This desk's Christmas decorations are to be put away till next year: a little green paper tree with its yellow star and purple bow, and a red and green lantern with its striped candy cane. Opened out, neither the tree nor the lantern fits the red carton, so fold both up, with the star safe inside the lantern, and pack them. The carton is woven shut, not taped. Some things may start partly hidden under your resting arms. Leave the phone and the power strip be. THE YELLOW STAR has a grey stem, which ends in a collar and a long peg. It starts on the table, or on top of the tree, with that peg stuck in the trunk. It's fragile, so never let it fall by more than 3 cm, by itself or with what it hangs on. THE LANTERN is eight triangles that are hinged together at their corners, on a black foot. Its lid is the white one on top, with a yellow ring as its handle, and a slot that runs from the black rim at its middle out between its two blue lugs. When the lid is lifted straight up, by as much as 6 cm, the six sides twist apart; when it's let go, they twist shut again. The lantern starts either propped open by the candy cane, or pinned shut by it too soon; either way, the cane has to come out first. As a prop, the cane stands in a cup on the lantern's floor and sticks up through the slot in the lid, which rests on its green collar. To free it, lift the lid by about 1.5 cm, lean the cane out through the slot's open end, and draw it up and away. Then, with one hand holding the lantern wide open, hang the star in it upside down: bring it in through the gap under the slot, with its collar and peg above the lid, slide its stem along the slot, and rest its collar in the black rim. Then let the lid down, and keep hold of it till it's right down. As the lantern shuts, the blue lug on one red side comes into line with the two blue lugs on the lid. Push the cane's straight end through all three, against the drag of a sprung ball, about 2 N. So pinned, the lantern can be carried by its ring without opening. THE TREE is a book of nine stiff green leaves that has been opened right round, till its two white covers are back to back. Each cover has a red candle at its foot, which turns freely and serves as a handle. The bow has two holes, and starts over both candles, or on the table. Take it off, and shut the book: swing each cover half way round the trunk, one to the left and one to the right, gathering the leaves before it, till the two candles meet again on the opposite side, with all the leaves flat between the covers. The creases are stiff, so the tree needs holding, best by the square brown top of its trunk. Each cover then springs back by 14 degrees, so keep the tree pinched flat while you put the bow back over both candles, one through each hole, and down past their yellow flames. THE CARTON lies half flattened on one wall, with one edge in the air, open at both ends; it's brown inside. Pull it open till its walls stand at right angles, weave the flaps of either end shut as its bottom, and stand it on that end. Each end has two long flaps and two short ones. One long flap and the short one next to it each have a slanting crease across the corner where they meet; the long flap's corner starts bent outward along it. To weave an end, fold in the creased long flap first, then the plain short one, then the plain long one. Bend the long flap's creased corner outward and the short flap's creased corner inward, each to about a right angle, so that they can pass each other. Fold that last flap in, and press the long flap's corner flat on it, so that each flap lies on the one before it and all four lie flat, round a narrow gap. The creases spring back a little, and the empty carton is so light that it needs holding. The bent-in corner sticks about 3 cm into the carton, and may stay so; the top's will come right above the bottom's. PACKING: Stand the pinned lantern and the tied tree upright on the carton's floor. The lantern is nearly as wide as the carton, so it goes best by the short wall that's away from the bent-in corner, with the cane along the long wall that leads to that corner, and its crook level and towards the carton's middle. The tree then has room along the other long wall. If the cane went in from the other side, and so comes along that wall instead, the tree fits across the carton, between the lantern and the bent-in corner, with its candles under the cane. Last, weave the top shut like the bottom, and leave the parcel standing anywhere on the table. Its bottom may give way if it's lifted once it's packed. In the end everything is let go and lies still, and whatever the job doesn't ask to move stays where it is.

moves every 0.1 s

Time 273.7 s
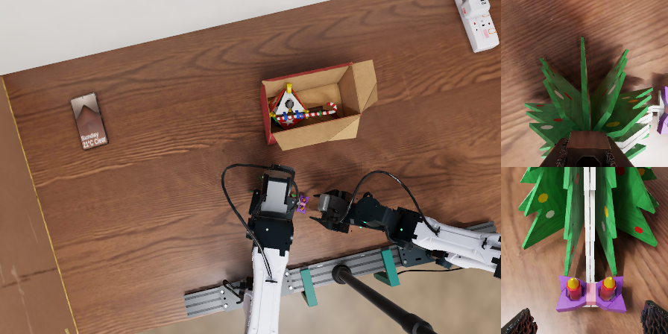C582 R544742256421558517521500598057 L516729262511594533597497478018

R505505503501503498500 L496498503
R505505502501503498500 L497498503
R504504503501503499500 L498498503
R504504503501503499500 L499498503
R505505503501503498500 L499498502
R505504502501503498500 L499498503
R504504503501503499500 L499498503
R504504503501503499500 L499498502
R504504503501503499500 L499498502
R504504503501503499500 L499498502
R504504503501503499500 L499498503
R504504503501503499500 L499498503
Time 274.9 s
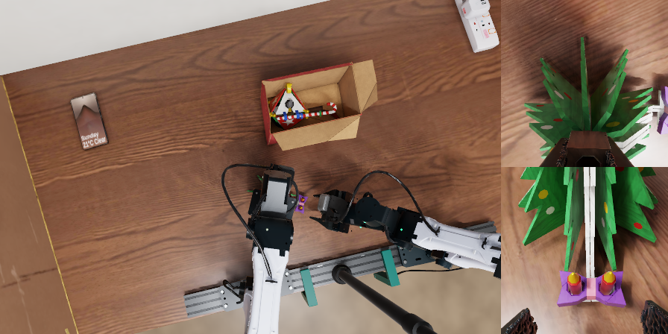C582 R544742256421558517521500598057 L515729262510594533598498478018

R496509506502505500511 L499498502
R487513510503506501511 L499498502
R490513508502505499505 L499498502
R490511507501504499500 L499498502
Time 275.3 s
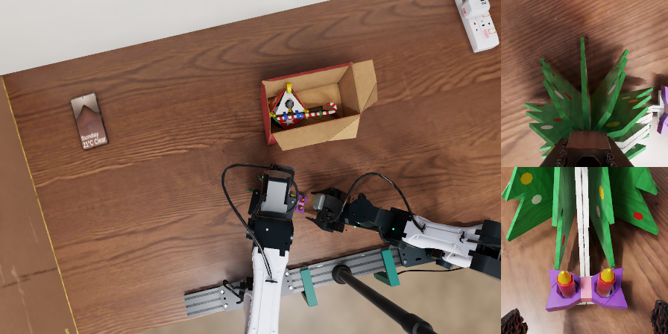C582 R542747257422559520525499597068 L515729262510594533598498478018

R484504506502502502500 L499498502
R485502505501502502500 L499498502
R485500506 L500498502
R483497507501501503500 L500498502
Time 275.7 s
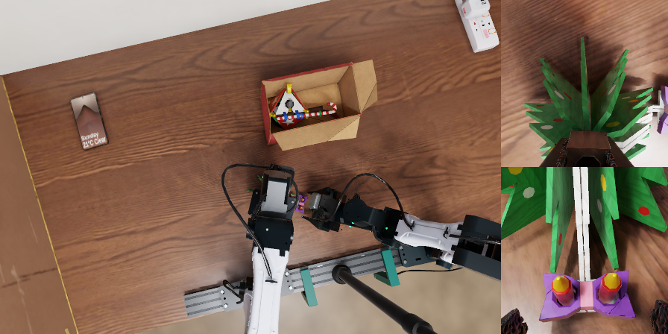C582 R540750257423560521525499597068 L515729262510594533598498478018

R483496507502501504500 L500498502
R487499505501501502500 L500498502
R490500503 L500498502
R491501503 L500498502
